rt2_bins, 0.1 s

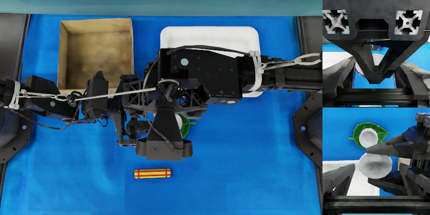R -2 0 223, 0 1 -100, 2 100 1, 70. L 0 -4 207, 1 -100 -1, -100 -1 0, 53. Camera -167 5 798, 28 0 -96, 2 -100 0

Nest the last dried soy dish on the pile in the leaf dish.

0 128 128 128 128 128 128 0 128 128 128 128 128 128 209
